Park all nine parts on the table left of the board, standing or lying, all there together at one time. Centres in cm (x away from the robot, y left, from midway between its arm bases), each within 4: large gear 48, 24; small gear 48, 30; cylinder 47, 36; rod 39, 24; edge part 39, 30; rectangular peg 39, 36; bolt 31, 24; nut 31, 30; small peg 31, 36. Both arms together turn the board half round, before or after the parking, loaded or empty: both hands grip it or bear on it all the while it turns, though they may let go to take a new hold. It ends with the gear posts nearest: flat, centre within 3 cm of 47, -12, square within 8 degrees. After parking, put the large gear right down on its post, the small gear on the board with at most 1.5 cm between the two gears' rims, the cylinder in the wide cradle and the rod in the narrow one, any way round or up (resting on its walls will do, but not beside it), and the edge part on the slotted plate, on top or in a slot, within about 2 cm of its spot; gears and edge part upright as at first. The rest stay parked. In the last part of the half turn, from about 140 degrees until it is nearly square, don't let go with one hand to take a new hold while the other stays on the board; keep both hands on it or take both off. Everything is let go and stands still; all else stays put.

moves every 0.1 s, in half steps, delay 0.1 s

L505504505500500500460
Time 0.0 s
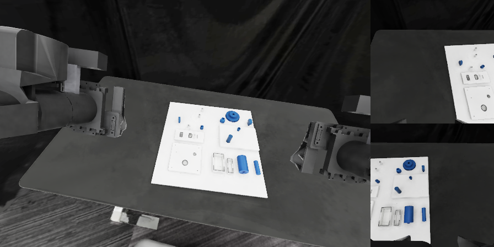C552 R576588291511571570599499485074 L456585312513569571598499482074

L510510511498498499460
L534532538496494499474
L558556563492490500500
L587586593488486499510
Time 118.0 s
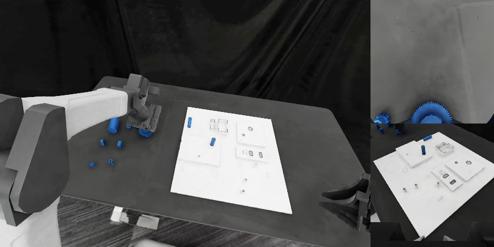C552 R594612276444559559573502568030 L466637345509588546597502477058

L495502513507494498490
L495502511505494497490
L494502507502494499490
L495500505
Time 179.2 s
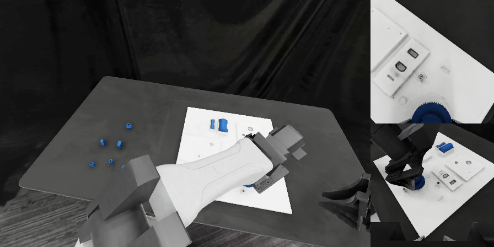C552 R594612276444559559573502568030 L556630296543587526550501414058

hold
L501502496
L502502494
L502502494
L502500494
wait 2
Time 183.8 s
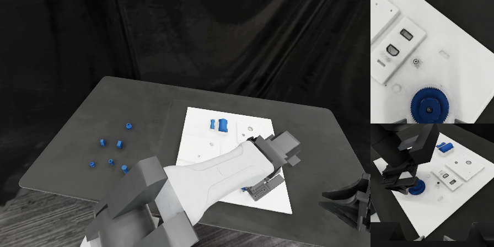C552 R594612276444559559573502568030 L550629292536591521551500414073

L387422562511470490500
L344452583510458494468
L338464600512452493468
L343462604517452490481
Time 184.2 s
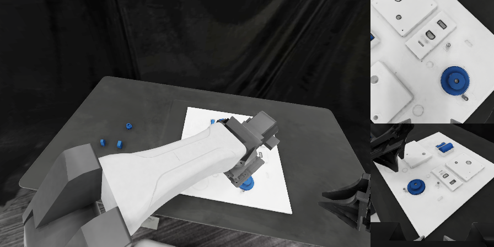C552 R594612276444559559573502568030 L525625301529592525568499427038

L351454604522454487500
L354450602526456488500
L351450604525456490500
L347454603525456492500
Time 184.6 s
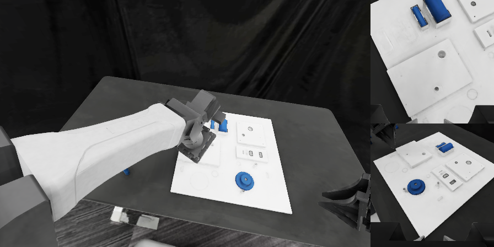C552 R594612276444559559573502568030 L503623313524591533583499444040

L341460601524456496500
L339464597523458498500
L338464592523458500500
L338462590523460500500
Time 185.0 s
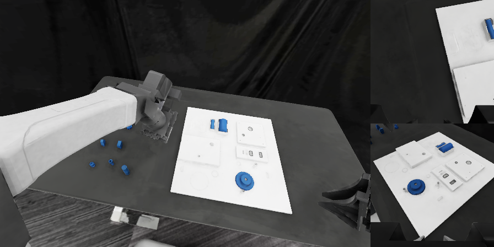C552 R594612276444559559573502568030 L473622328513589543596499473040

L338462590522462502500
L357464589522468502500
L379468591522474504500
L426504580515486504500
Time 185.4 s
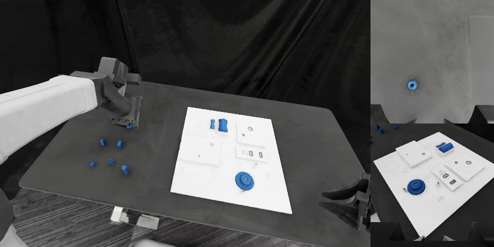C552 R594612276444559559573502568030 L452619338505587549600499493040

L461536570511496505500
L484536552509502504500
L491522541511504505500
L495492536515504504500
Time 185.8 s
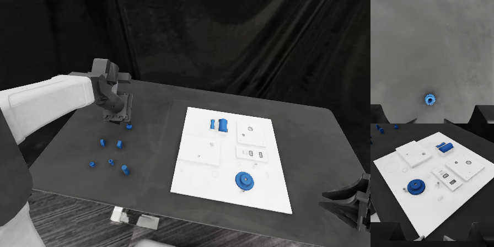C552 R594612276444559559573502568030 L447627343502589546600499497040

L497476534519504505500
L496478530517504505500
L495478528515504504500
L494480523513504505500
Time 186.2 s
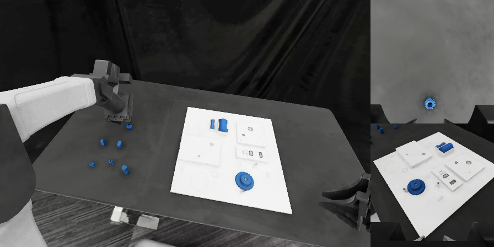C552 R594612276444559559573502568030 L448627345503588548600499497040

L494480523513504505500
L495482519511504505500
L494484515509502504500
L496486509505502503500
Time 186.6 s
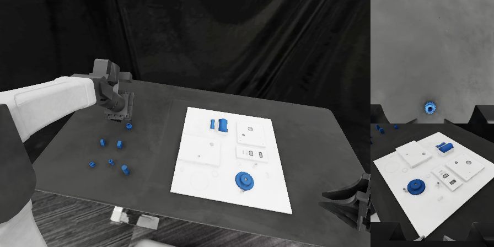C552 R594612276444559559573502568030 L447626347503586551600500495040

L497488503
L498490501
L498490501
L498490501
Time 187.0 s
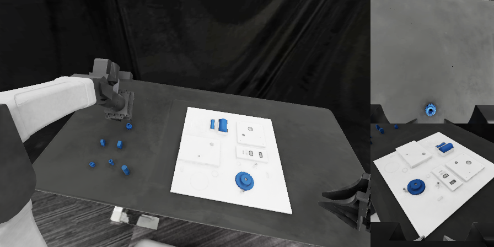C552 R594612276444559559573502568030 L447626348503585552600500494040

L498490501
L498492499
L499494498
L499496496
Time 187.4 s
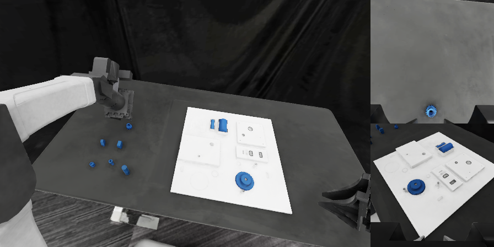C552 R594612276444559559573502568030 L447625348502585553600501494040

L501498496
L501498496
L501498496
L499498496
L499498496
L499500496
L501502496
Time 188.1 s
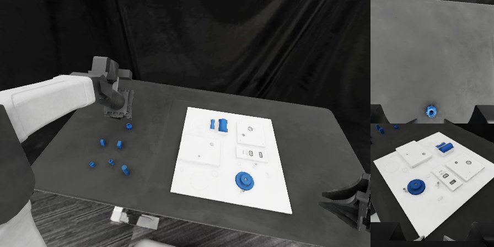C552 R594612276444559559573502568030 L447624348502584553600501494040

L501504496
L501504496
L499504496
hold
hold
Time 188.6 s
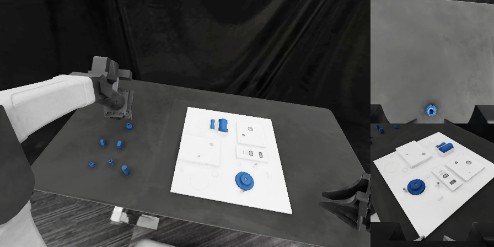C552 R594612276444559559573502568030 L447624348502585553600501494040

hold
L501508504502500499500
L501514511
L502534515500500500500
L503554519498500499500
L503566521496500499500
L502578523
L502574515494500500500
L503560511494500500500
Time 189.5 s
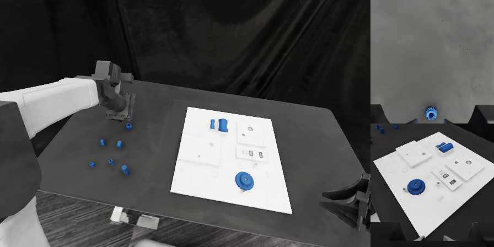C552 R594612276444559559573502568030 L447631348502587550600501494040

L501546511
L501538511
L499536512
L501534513
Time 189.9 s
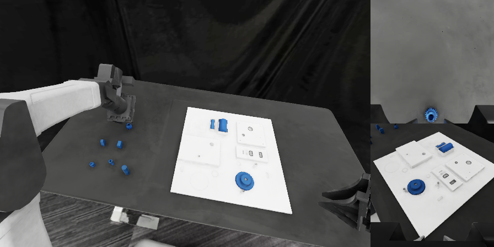C552 R594612276444559559573502568030 L447631348502587550600501494040

L501534513
L501534513
L499530510
L500518508
L500504508
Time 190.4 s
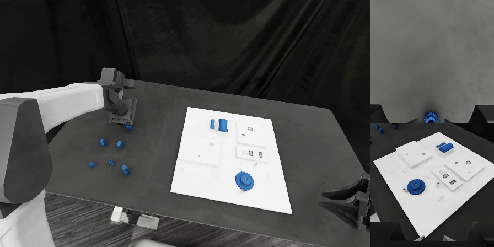C552 R594612276444559559573502568030 L447636349502588548600501494040

L500496506
L499496502
hold
hold
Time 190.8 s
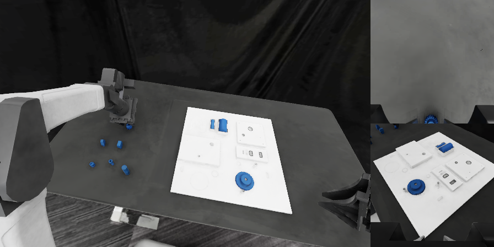C552 R594612276444559559573502568030 L447636350502587549600501494040

hold
L501498498500500500460
L501498498500500500460
L501500498500500500474
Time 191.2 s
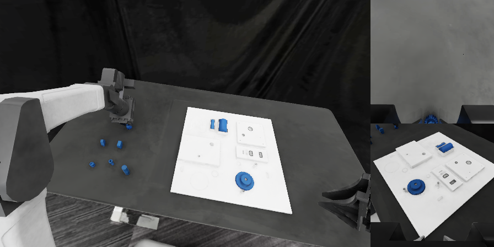C552 R594612276444559559573502568030 L447636350502587549600501494012

L501500498500500500489
L499500498500500500489
L499500498500500500489
L500488494
L501478490
L502442478
L501408465
L521400452500506500490
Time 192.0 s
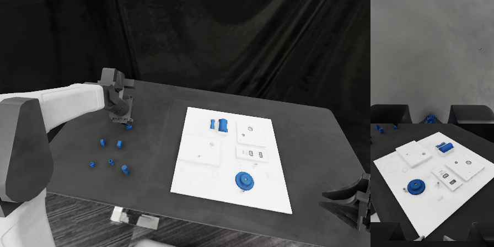C552 R594612276444559559573502568030 L447631348502587549600501494012

L545406446501514498490
L593440429498528499490
L632476406494542500490
L656504384487550501490
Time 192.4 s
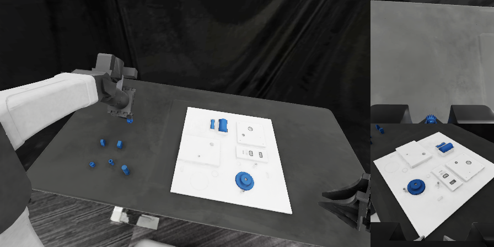C552 R594612276444559559573502568030 L458620343507584553599501485012

L661510381489554503490
L656500392493554502490
L651492397498552501490
L650488399498552499490
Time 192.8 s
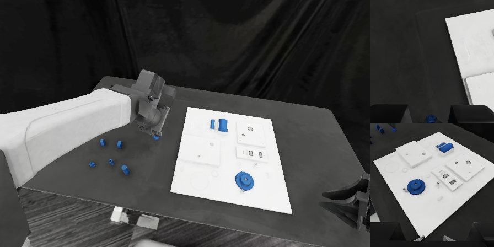C552 R594612276444559559573502568030 L486623327520587546590502457012

L648490398498552499490
L648492398498552499490
L649492402498554499490
L652492407498554499490
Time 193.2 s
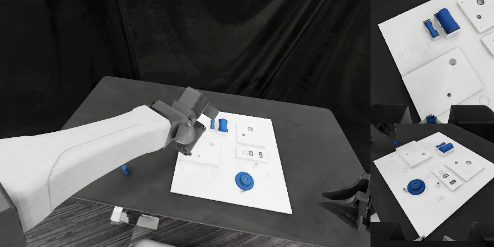C552 R594612276444559559573502568030 L515621310534586539572503430012

L657496411496554501490
L643510409493550504490
L630520406490550508490
L586540425489538510490
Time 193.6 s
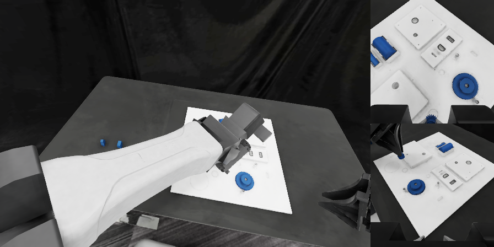C552 R594612276444559559573502568030 L539619299544584532554504416012

L551554445489528510490
L515568465489516510490
L501574482492510506490
L499564487493508502490
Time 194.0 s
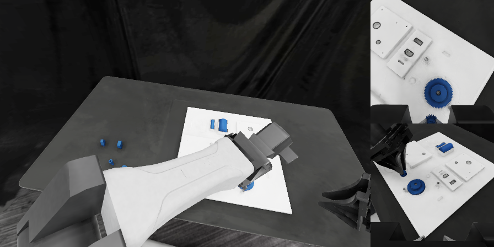C552 R594612276444559559573502568030 L545626293544586526546503411012

L499558489493506502490
L503548490494506500490
L503540488496506501490
L499534487494506500490
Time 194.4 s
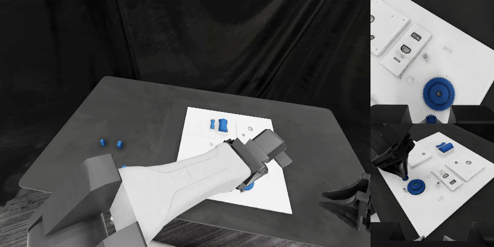C552 R594612276444559559573502568030 L545630293544586526545504411012

L499530487493506502490
L497528489493506502490
L497528487493506502490
L497528487493506504490
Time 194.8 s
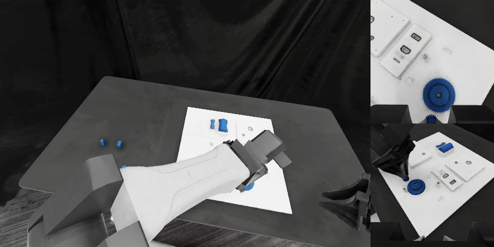C552 R594612276444559559573502568030 L546631293545585526545503411012

L495526486493506504490
L494520490495504503490
L496508493
hold
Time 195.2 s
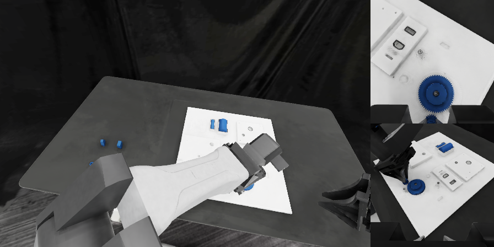C552 R594612276444559559573502568030 L545634292544587522543501410012

L502494501
L501494502
L502496501
L502496501
L502496501
L501496502
L501496502
L501496502
L501496502
L500496500500500500516
L500496500500500500516
L502496501500500500515
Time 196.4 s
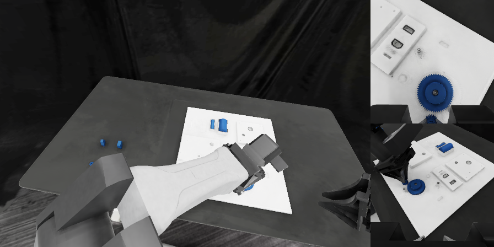C552 R594612276444559559573502568030 L545634292544587522543501410028

L500496500
L499496502
L499496502
L502496501
L499484498
L495472497
L484434492
L473398485
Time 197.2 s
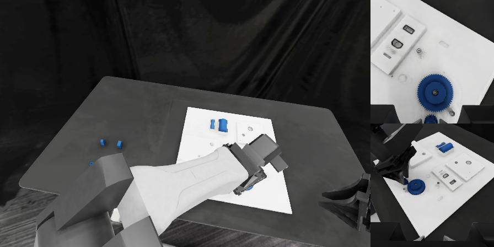C552 R594612276444559559573502568030 L544634291543588521543501410026

L459386489503494497500
L451390498506490493500
L409424518510472492500
L363468533509456496500
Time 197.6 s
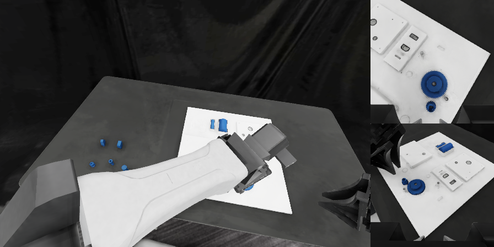C552 R594612276444559559573502568030 L540618290548584525544502410026

L321500546509442498512
L319500562514432493512
L327486571522430487505
L334472575527430484500
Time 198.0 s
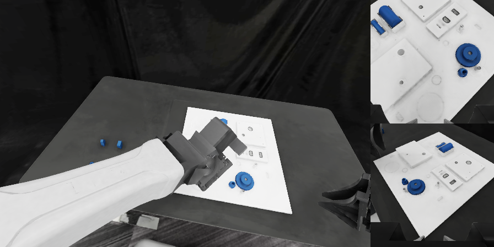C552 R594612276444559559573502568030 L509621295536585538568503427038

L338470576529432483500
L334476575527430484500
L330482567526432486500
L326486564524432488500
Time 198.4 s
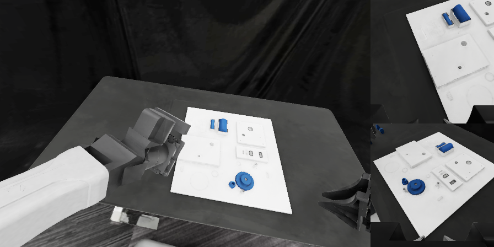C552 R594612276444559559573502568030 L478618306523577560591504460038

L327486561524434488500
L330486559524436488500
L358494552521446489500
L385500547519456490500
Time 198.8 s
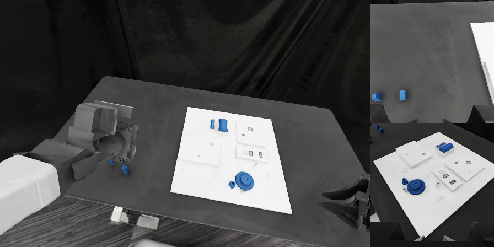C552 R594612276444559559573502568030 L453618314505571570600503490038

L434522547514474493500
L469548550510486494500
L493552535503494495500
L499542518502496494500
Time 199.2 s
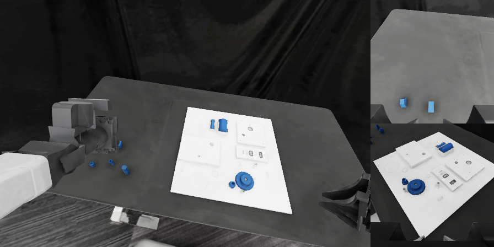C552 R594612276444559559573502568030 L445623321498568573600502501038

L499514510505496495500
L497502510507496496500
L497506503503496497500
L496512499
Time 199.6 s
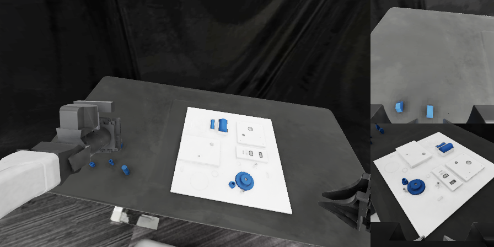C552 R594612276444559559573502568030 L445623322499566575600501501038

L497514495
L497514495
L497512495
L497510497
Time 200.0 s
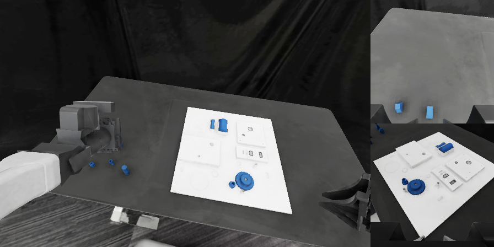C552 R594612276444559559573502568030 L445624322498566575600500502038

L496506499
hold
hold
hold
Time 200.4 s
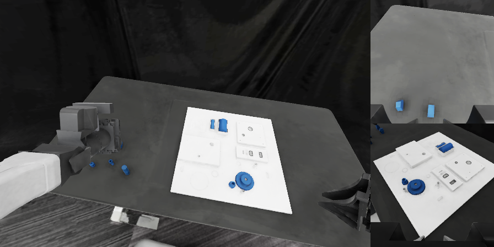C552 R594612276444559559573502568030 L444625322498567575600500503038

hold
L502504507502502501500
L502508515504504501500
L502530525504506501500
L501546529501508502500
L499548529501508504500
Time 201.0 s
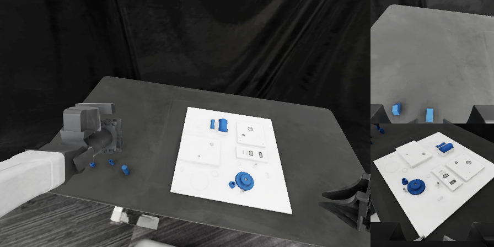C552 R594612276444559559573502568030 L445629325500567574600499502038

L499538527503510505500
L498520522505508505500
L498510516503506505500
L497502510503506505500
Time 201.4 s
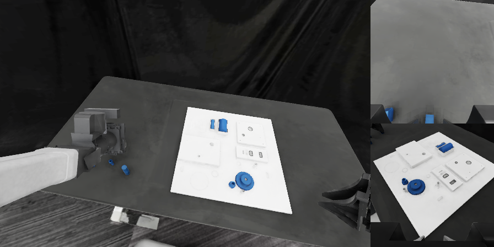C552 R594612276444559559573502568030 L445636327501568573600499500038

L498498506503504505500
L498496506503504505500
L498496506
L497498503
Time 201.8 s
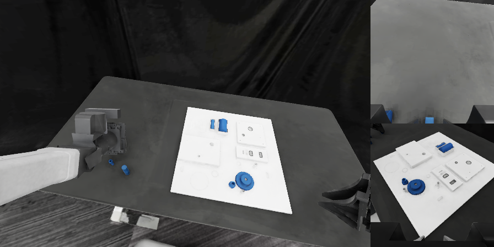C552 R594612276444559559573502568030 L445636327501568574600499499038

hold
hold
hold
hold
